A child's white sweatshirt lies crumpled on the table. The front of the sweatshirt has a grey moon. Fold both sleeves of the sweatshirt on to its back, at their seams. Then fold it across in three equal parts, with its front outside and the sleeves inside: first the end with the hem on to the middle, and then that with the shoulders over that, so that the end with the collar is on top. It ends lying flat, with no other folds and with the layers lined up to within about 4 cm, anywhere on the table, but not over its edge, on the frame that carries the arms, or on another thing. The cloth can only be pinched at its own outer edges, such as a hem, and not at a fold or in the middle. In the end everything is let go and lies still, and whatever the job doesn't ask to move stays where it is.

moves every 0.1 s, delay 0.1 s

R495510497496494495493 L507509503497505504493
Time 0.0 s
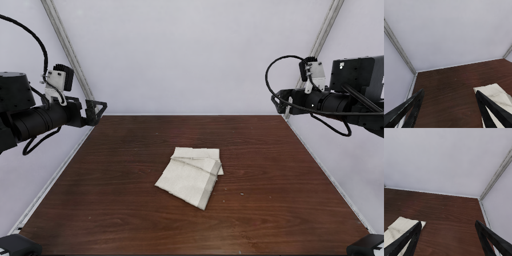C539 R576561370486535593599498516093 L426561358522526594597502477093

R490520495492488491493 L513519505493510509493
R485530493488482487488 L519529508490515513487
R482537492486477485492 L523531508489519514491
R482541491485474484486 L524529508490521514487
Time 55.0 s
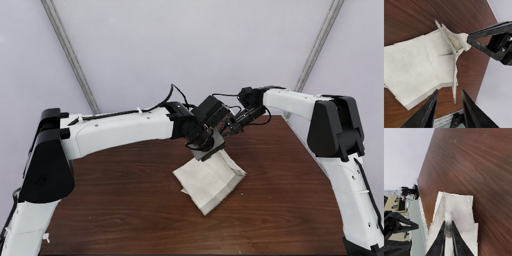C539 R528612379422561484544571556011 L522608351543583536580447527042

L508496506503500498500
L507492506503500497500
L508492506503500497500
L507492506503499497500
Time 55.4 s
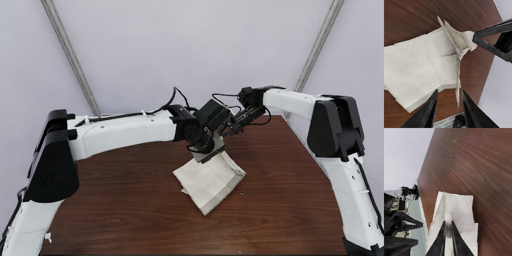C539 R528612379422561484544571556011 L522610351542584535581448527042

L507494505503499498500
L504498503
L502502501
L501503499
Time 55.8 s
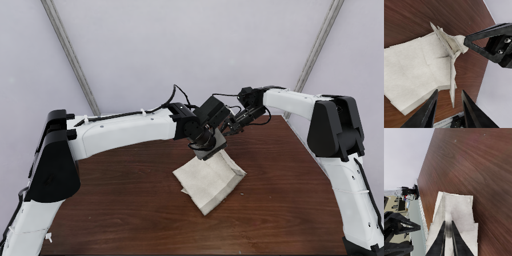C539 R528612379422561484544571556011 L524607353544582538580445526042

L501502498
hold
L500499498
L500499498
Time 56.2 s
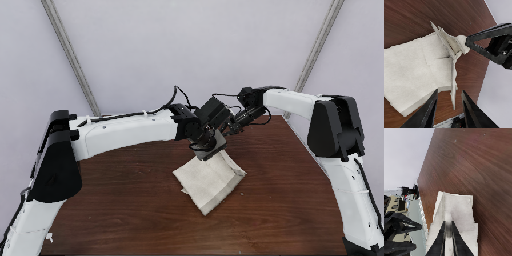C539 R528612379422561484544571556010 L524608353543582538580446526042

L500499498
L500499498
hold
L503500501499500499511
L506501503499501499511
L510508504499501499509
L512518503
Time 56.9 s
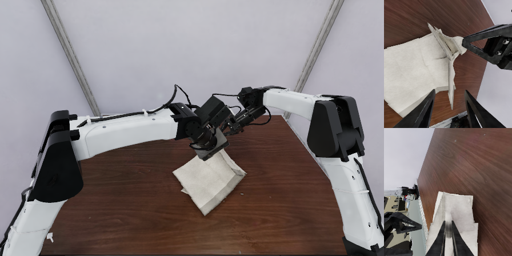C539 R528612379422561484544571556010 L525607354544581539579444525053

L510525502
L510523502
L508513502499501499486
L507503501500501498486
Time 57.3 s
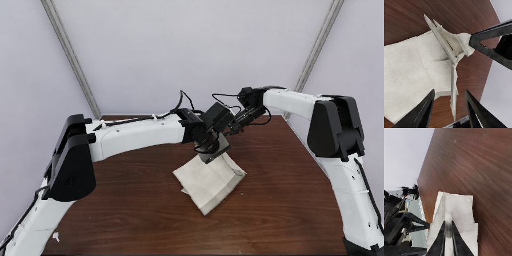C539 R528612379422561484544571556010 L527614355542583538581447526053

L506498500500501497491
L505497500
L504498500
L504499499
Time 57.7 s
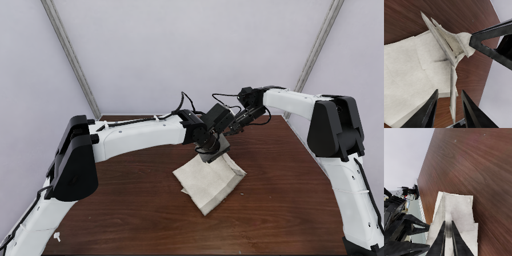C539 R528612379422561484544571556010 L528614355543582538580446526042

L504499498500501499490
L503500499500501499490
L501500500500500499493
hold
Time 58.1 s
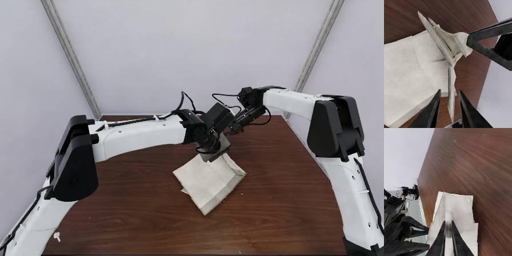C539 R528612379422561484544571556010 L528614355544581538579445526032

L500502499
L499503498
L498503499499500501492
L498503499499500501491
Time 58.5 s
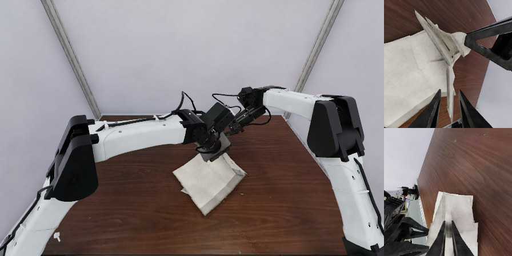C539 R528612379422561484544571556010 L529613356545581538579444525031

L498503499499500501494
L498503499
L498503499
L498503499
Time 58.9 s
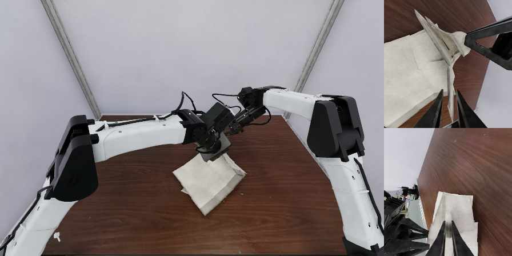C539 R528612379422561484544571556010 L529613355545581538579444525024

L498503499499500501492
L498503499499500501492
L498503499500500501495
L498502499
L498503499
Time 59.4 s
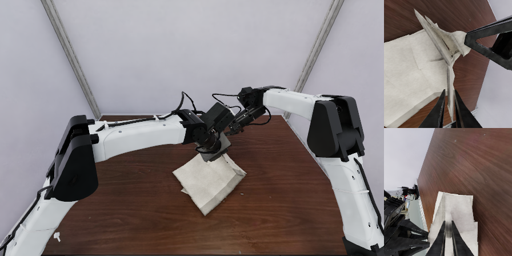C539 R528612379422561484544571556010 L529613355545581538579444525016

hold
L499499500500500501492
L500498500500500500492
L500498501500500500495
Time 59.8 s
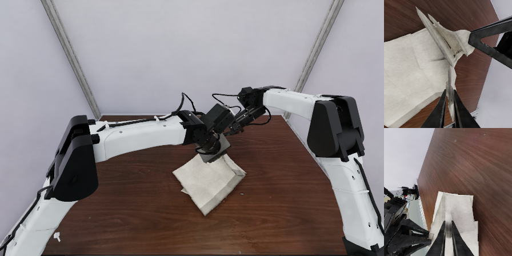C539 R528612379422561484544571556010 L529614355544582537580445526012

L500498501
L500498500
L501498500
L501498500500500500488
L501497501
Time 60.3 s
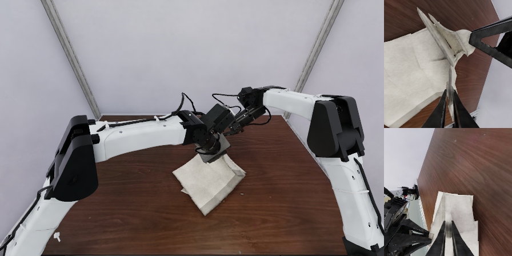C539 R528612379422561484544571556010 L528615355544582537580445526011

L501497501
L502497501
hold
hold
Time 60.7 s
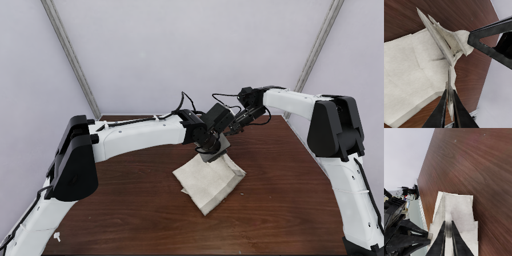C539 R528612379422561484544571556010 L528614355544582537580445526011

hold
hold
hold
hold
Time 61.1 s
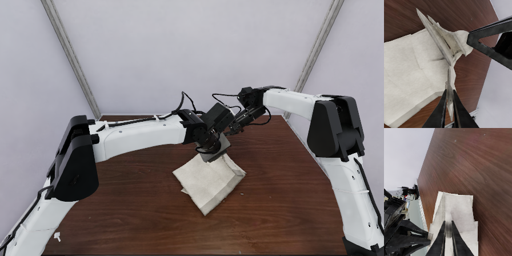C539 R528612379422561484544571556010 L529614355544582537580445526011

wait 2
L496494499
L492488497
L489483495
L486477493
L483473492
L480470491
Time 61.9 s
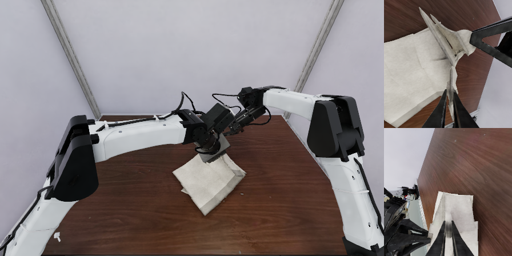C539 R528612379422561484544571556010 L528614354543583536580447526011

L479470491
L479473491
L483479494
L487484496
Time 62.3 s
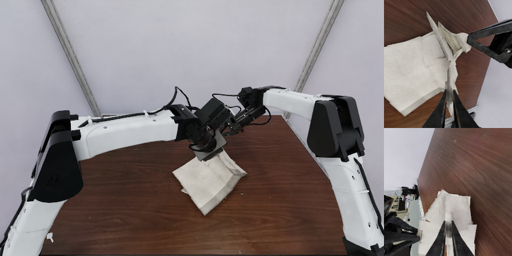C539 R528612379422561484544571556010 L524609352543582536580446526011

L491487498
L491488499
L492487499
L492487499
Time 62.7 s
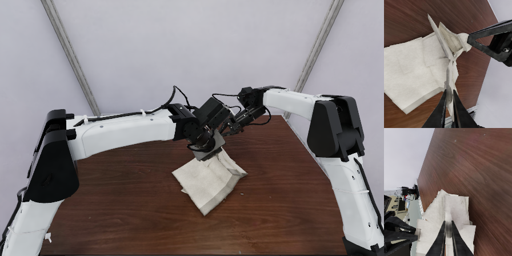C539 R528612379422561484544571556010 L523608351543582536580446526011

L493487499
L495489500
L498493500
L501497500
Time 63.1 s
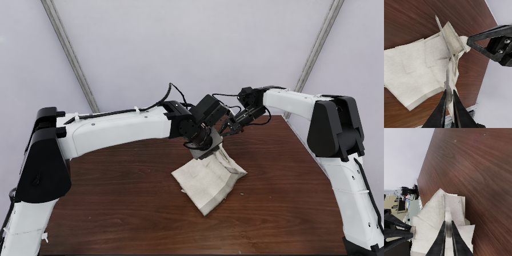C539 R528612379422561484544571556010 L521606351543582537580446526011

L502499500
L503499500
L502499500
L502499500
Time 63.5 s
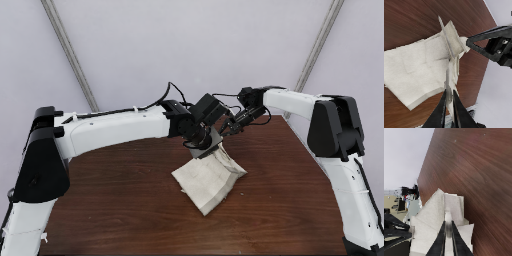C539 R528612379422561484544571556010 L520605351543582537580446526011

L502499500
L502499501
L502499500
L502499500
L502499501
L502499501
R503493501501501496491 L501499500498498501490
R507485502502501492491 L501499500496496503490
R510478502502502488491 L500499501493495505490
R512474503503503485491 L500503501491493507490
R513480499500504483491 L498515500489492510490
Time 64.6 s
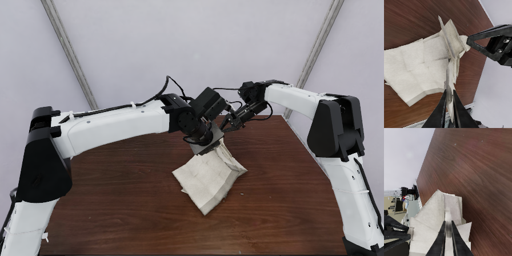C539 R529606380424564487547567558010 L521600352544582537579445527011

R515486496498505481491 L493524499487491512490
R511497493496504485491 L491528497488493512490
R509506492494502489491 L488529495490495511490
R507511492494501492491 L487528495491496510490
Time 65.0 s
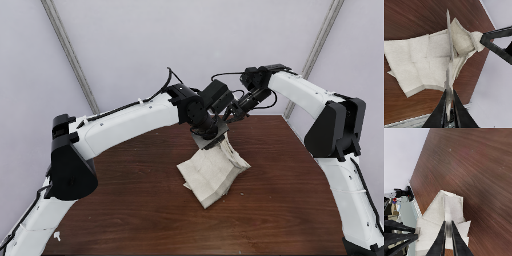C539 R531598382432573493556558559010 L524598353541584535579448533011

R505509495495501495491 L489526496493496508490
R503506497497501496491 L492524498494496507490
R502504498498501497491 L493523499495496506490
R502503499 L494521500496497506490
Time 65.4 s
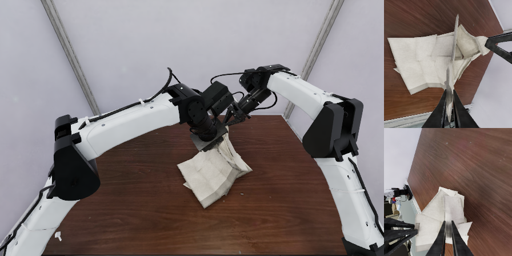C539 R532600380435576490559558556010 L522600352537587532580452536011

R500502499 L495515500497498504490
L497507501499499502490
L498500502
L499497502
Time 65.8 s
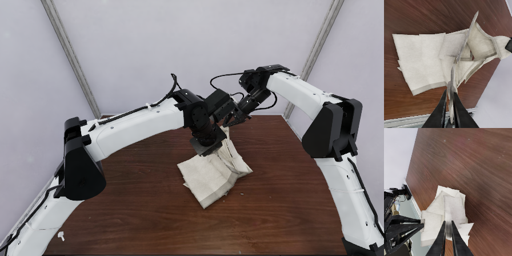C539 R533601380437577490560557555010 L521605351533590529582458539011

L499497502
L499497502
L500497501
L500497501
